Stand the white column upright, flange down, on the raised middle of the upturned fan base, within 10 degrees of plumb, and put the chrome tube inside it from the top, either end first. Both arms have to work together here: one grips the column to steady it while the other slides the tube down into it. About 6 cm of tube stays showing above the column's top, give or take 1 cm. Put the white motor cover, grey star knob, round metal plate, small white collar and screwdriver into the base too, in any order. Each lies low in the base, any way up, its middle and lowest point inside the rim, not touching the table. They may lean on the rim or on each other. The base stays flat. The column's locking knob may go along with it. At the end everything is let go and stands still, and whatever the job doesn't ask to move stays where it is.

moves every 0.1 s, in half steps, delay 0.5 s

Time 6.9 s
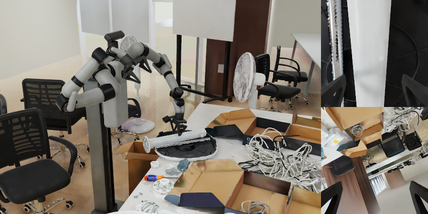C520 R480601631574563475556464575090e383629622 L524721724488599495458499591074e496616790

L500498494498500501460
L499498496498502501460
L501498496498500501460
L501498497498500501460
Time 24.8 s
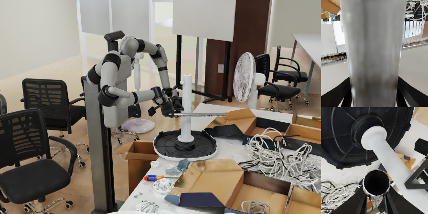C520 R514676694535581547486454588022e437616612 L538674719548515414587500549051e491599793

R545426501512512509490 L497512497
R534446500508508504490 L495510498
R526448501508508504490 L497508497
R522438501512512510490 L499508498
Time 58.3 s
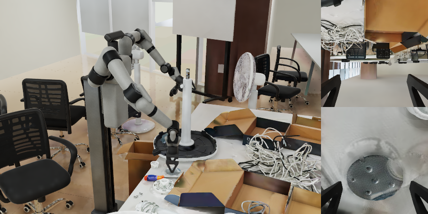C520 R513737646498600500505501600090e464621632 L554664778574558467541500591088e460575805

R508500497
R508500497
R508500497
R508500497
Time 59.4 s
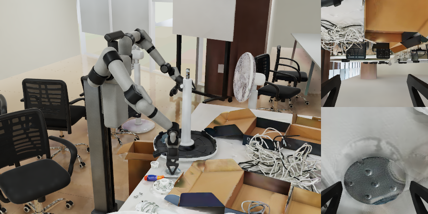C520 R513738646499600500505500600090e465622633 L554664778574558467541500591088e460575805

R504512499
R498516505
R498510505
R497504503
R499502503500500500460
R499502503501500502460
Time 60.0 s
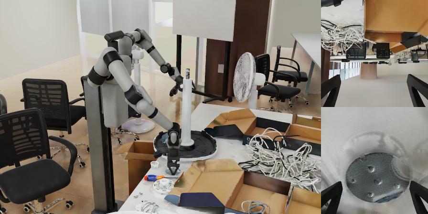C520 R515739645500600499506501600090e465623633 L554664778574558467541500591088e460575805

R499502503500500500460
R497502503500498500460
R494502500499498503460
R496478501
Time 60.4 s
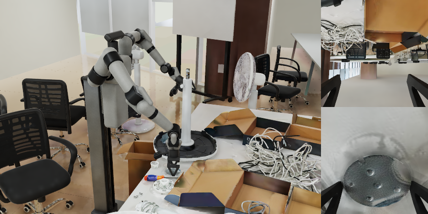C520 R515740645499600500505500600084e466624634 L554664778574558467541500591088e460575805

R494454502
R499428504
R499418492
R497434497
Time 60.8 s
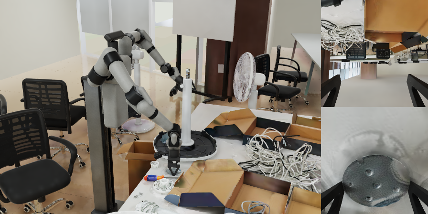C520 R515740645500600500506500600084e465623634 L554664778574558467541500591088e460575805

R497452510
R491478510
R489494504
R487502494
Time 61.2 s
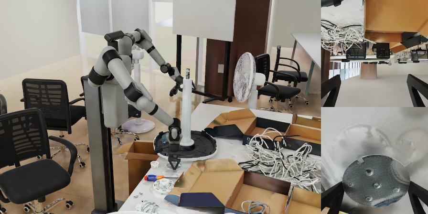C520 R516727648500600501506499600084e464616631 L554664778574558467541500591088e460575805

R488502496
R489502498
R489502498
R489502498
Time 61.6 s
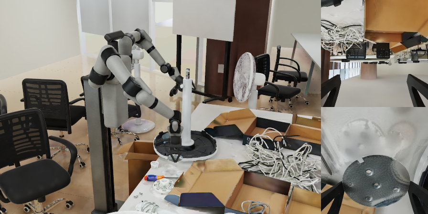C520 R517723650501600501505499600084e463611629 L554664778574558467541500591088e460575805

R488502496
R488502496
R490502497
R490502497
R491500499
R489500500
R489500500
R491500499
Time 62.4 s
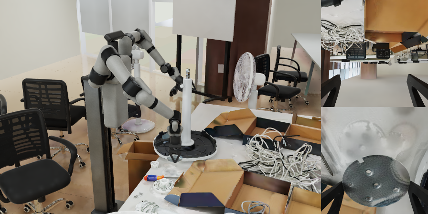C520 R517723649501600500505500600084e464611629 L554664778574558467541500591088e460575805

R491502499
R496496523498486501490
R503490548499472498490
R509486567499462498490
R513482578499460498490
R513486578499458496490
R510490575499458496490
R502496546498476501490
R503498548498476501490
R508500557497468499490
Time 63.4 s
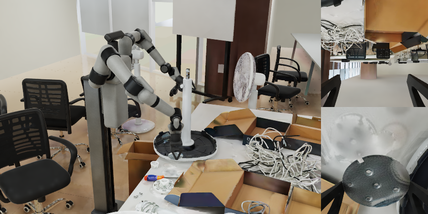C520 R520720661504600499481502598084e467611633 L554664778574558467541500591088e460575805

R502502542497476499490
R505504554499476498490
R507510559497470499490
R504510545496476501490
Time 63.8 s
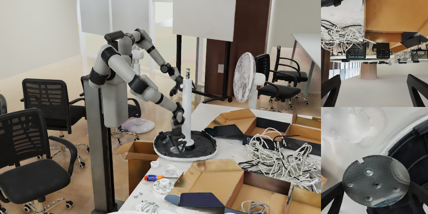C520 R522719672507600500461503592084e471611639 L554664778574558467541500591088e460575805

R502522557500478500490
R505540549497476499490
R498538535498482501490
R494544524501492502490
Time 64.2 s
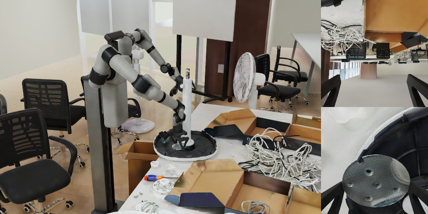C520 R526720683510600500446505584084e475613645 L554664778574558467541500591088e460575805

R498560507
R494550500
R487538505
R499532503
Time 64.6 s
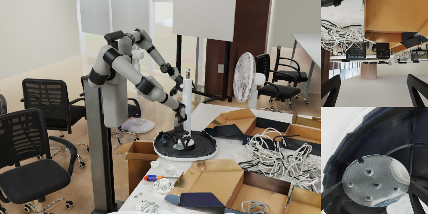C520 R526726690510600501436506576084e477618652 L554664778574558467541500591088e460575805

R501522502499498498514
R496510506500498500507
R497502503500498500507
hold
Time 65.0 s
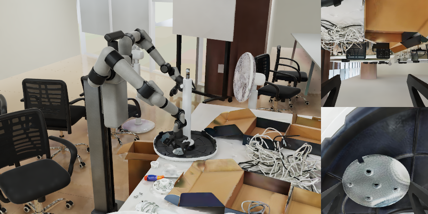C520 R526735691509600501435506576084e478624656 L554664778574558467541500591088e460575805

hold
hold
hold
R498476501
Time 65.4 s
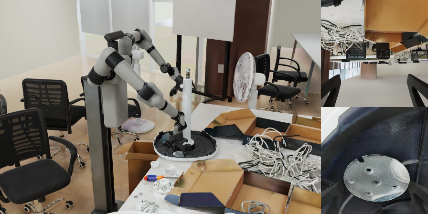C520 R527737691510599501435506576089e478626658 L554664778574558467541500591088e460575805

R498452501
R500424489
R494414472
R483424447
R469440432
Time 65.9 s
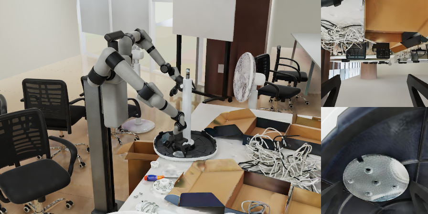C520 R526734693510599502434505575090e478622656 L554664778574558467541500591088e460575805

R474468441
R486488461
R494492483
R494490494
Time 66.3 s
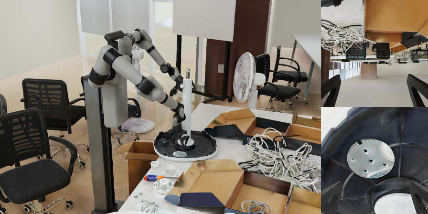C520 R523719690511599503433505574090e476613648 L554664778574558467541500591088e460575805

R494492489
R492494484
R493496488
R499498496
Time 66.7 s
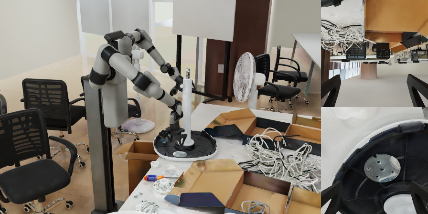C520 R520716683510599501434506575090e473607642 L554664778574558467541500591088e460575805

hold
hold
R493504492500506500500e495500491
R472514476506518498500e478500470
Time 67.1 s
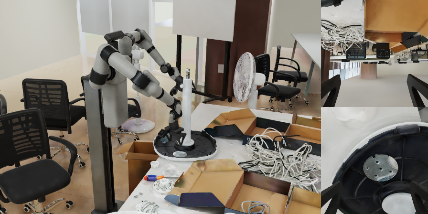C520 R519715681510599501434506575090e473606641 L554664778574558467541500591088e460575805

R445526454509532497500e454500442
R418534428510548498500e432500425
R404532418508560499500e417496419
R395524417505566502500e409490426
R398512424501566504500e412488438
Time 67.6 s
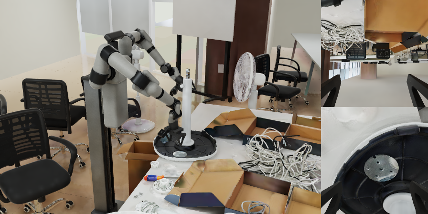C520 R518715681512599503438505578090e469606637 L554664778574558467541500591088e460575805

R414506438498556505500e424486455
R441502460498536505500e450490474
R474502480499514503500e477496489
R494500500
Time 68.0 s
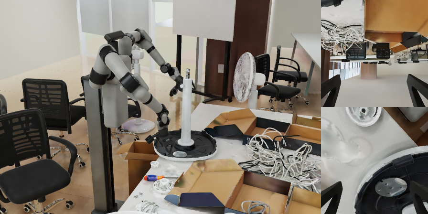C520 R498721665515599504478500598090e455604623 L554664778574558467541500591088e460575805

hold
hold
hold
R503528508500500500482
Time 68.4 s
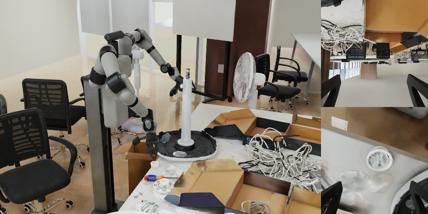C520 R487722657513599499500501600090e445603617 L554664778574558467541500591088e460575805

R508558510500500500482
R507574508500500500488
R505572507
R503558508
R502544506
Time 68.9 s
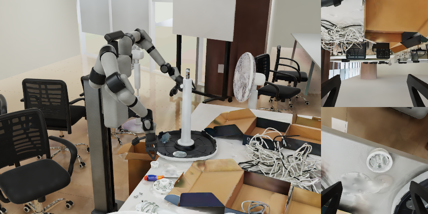C520 R487725658512599500500501600075e446607618 L554664778574558467541500591088e460575805

R506520504502500499460
R506506500500500500460
R506500500499500498460
R506500498499500498460
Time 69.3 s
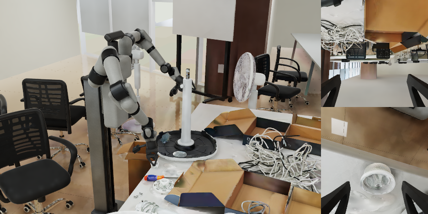C520 R487737659512599499500501600068e449614620 L554664778574558467541500591088e460575805

R506500498500500500460
R503500497500500500460
R503476497
R503452497
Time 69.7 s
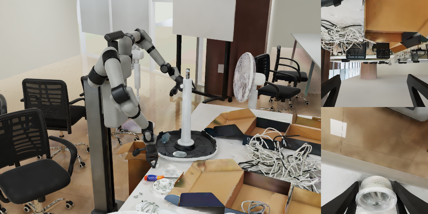C520 R487740660512599500500500600046e450618621 L554664778574558467541500591088e460575805

R506426498
R505418490
R508436497
R512454504
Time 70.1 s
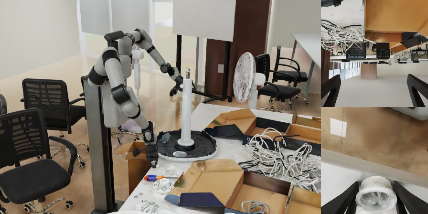C520 R488737661513599501500499600046e449614620 L554664778574558467541500591088e460575805

R505478502
R501492502
R501498496
R499498496
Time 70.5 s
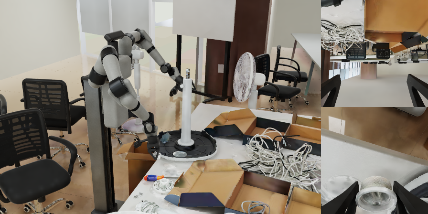C520 R491724662514599500500500600046e448607619 L554664778574558467541500591088e460575805

R501498496
R500498494
R500498494
R500498494
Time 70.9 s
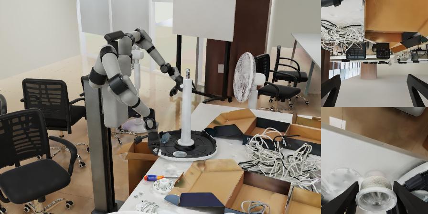C520 R491722663513599501500500600046e448605618 L554664778574558467541500591088e460575805

R501498496
R501498496
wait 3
R520494514500488500490
R538490533500476500490
R558486549499468498490
R562486558501464497490
R540492539501476497490
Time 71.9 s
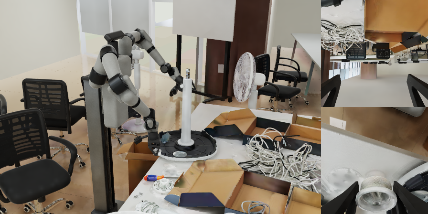C520 R491722662512599500499500600046e450605620 L554664778574558467541500591088e460575805

R537494538502478499490
R544496544501470502490
R545494537499476498490
R544494552501476497490
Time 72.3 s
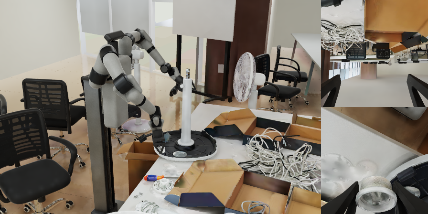C520 R500719670513599502479501598046e456606624 L554664778574558467541500591088e460575805

R544502550501472502490
R544504539500476500490
R543504553504476499490
R541512553503472501490
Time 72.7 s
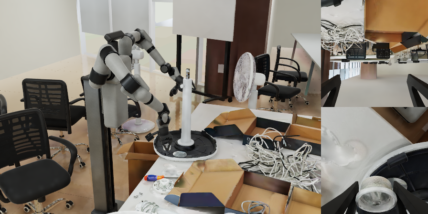C520 R508718676513599504466501594046e463607629 L554664778574558467541500591088e460575805

R543510548500476500490
R540522551502478499490
R537542548503478501490
R520536533501484502490
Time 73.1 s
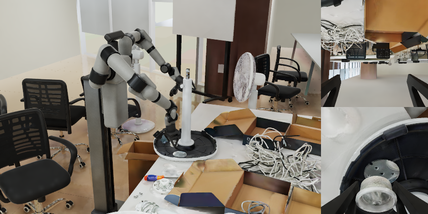C520 R518719684511599506448501585046e471610639 L554664778574558467541500591088e460575805

R501544525501492502490
R494560513
R491562505
R493550509
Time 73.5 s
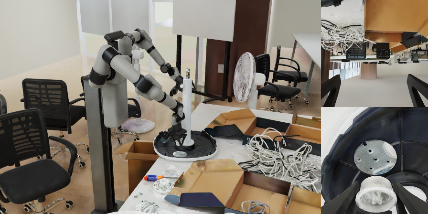C520 R527723691512599507437502578046e476615648 L554664778574558467541500591088e460575805

R499526509502498499518
R501508515504498499518
R500500511504498499517
R499500509
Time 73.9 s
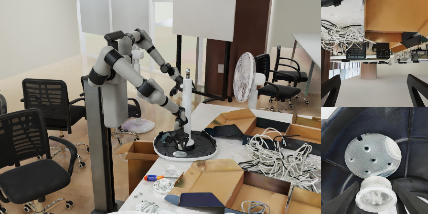C520 R527733693510599507435501576046e478622655 L554664778574558467541500591088e460575805

R499500509
R500500506
R500502506
R501476508
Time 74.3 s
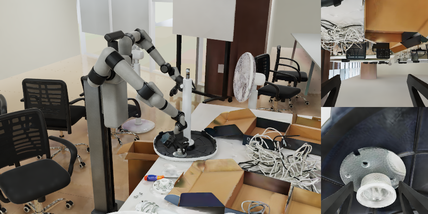C520 R527736693510599507435501576063e478625657 L554664778574558467541500591088e460575805

R501452508
R502424495
R495414474
R488426449
R478444429
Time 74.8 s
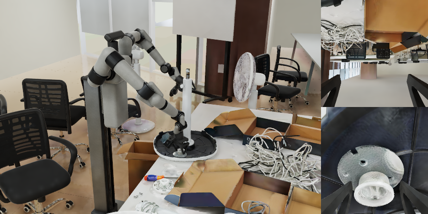C520 R527733695510599509435500576063e477621655 L554664778574558467541500591088e460575805

R483470440
R488490466
R493494492
R490496502
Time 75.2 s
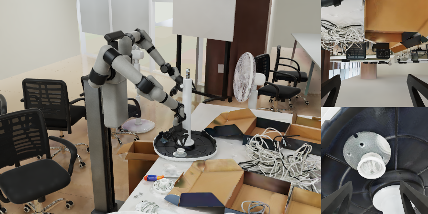C520 R525719693511599510434500575063e476613648 L554664778574558467541500591088e460575805

R492494496
R491496488
R494498494
R496500501
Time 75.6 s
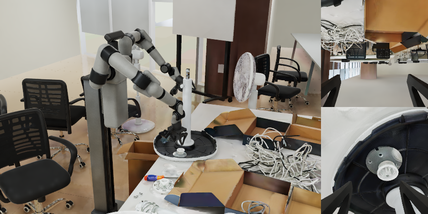C520 R523715683511599507435502576063e473606642 L554664778574558467541500591088e460575805

R498502505
R498502505
R498502505
R498502505
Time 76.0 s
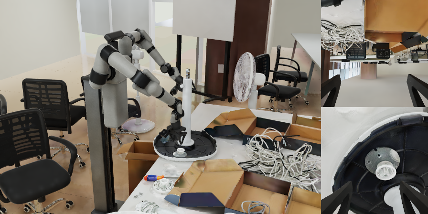C520 R522713681511599507435501576063e473605641 L554664778574558467541500591088e460575805

R496502506
R498502505
hold
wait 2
R497504491e496500495
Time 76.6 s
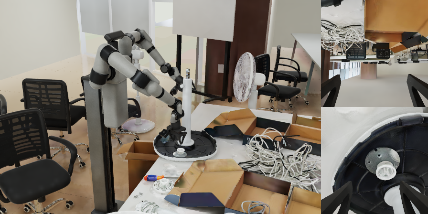C520 R522713682511599508435501576063e472605640 L554664778574558467541500591088e460575805

R491512463504508499500e484502478
R481522424504516494500e464502454
R465532385504524492500e444502433
R444538363504530494500e428502424
R431536351505534492500e413496423
R417528347506536487500e399490426
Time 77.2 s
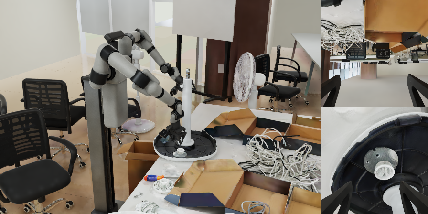C520 R522714681512599510436500577063e470605638 L554664778574558467541500591088e460575805

R401518355504536488500e391484435
R395510368503536490500e392480448
R401500387502534489500e401476462
R412494409502528489500e414476474
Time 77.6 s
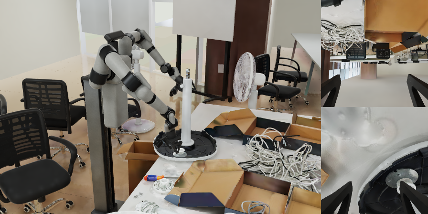C520 R514720656520597512452500588063e458604626 L554664778574558467541500591088e460575805

R427492435499520492500e433480484
R455494463501512496500e459488492
R483498489e484496497
hold
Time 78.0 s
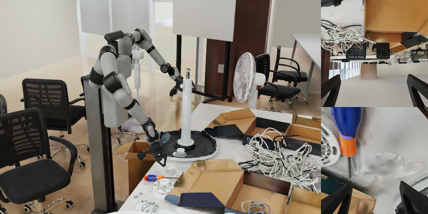C520 R495722630532594508475500597063e439601615 L554664778574558467541500591088e460575805

R501500504
R501500504
R501500504
hold
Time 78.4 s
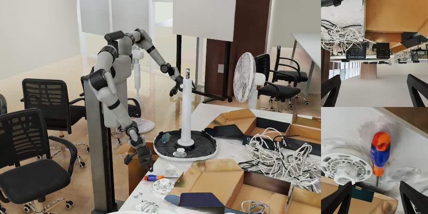C520 R484721620536593505486501599063e428598612 L554664778574558467541500591088e460575805

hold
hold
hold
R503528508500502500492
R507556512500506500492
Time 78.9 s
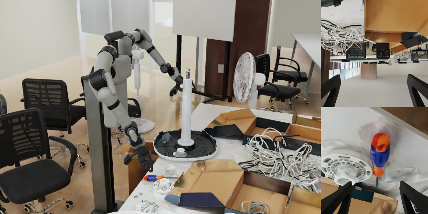C520 R484721620536593505486500599063e428599612 L554664778574558467541500591088e460575805

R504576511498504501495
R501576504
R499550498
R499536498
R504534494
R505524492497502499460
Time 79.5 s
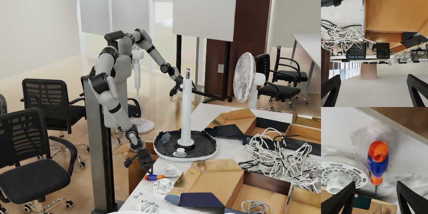C520 R485729623536593505487500599054e431604612 L554664778574558467541500591088e460575805

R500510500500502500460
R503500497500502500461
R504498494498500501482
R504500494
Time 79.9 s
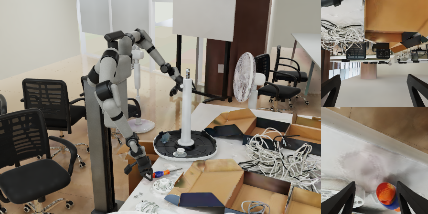C520 R485739623536593505487500599047e434612613 L554664778574558467541500591088e460575805

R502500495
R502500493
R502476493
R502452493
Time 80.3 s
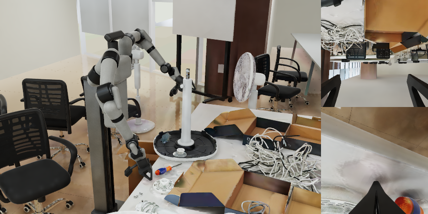C520 R484740623536593505487500599000e434614613 L554664778574558467541500591088e460575805

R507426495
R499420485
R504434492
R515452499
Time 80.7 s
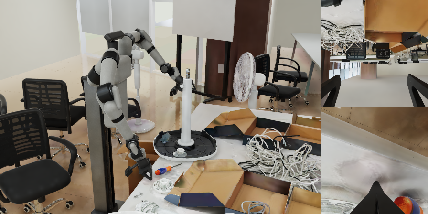C520 R486737625537593506486499599000e433610613 L554664778574558467541500591088e460575805

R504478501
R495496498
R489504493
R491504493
